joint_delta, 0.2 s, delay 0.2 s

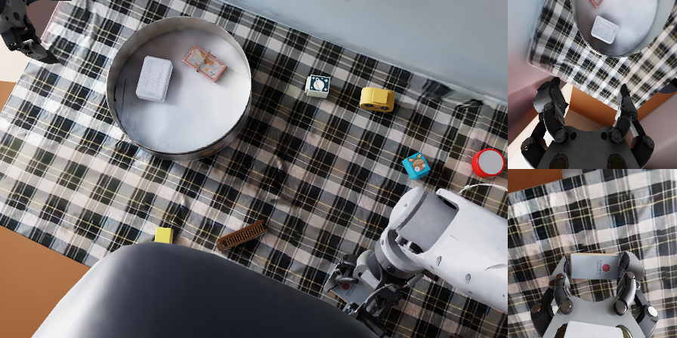R joints 10 -63 -56 -90 -107 -36 -44, 223 -173 13, -56 12 -82, 21 98 0, 89. L joints -12 -6 18 -89 17 -49 -43, 400 447 193, 22 -30 -93, -82 -57 -1, 94. Camera 193 -1 999, 17 8 -98, 42 -91 0

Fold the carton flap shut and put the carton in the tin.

R515507501486501493498491 L500500500500500500500499
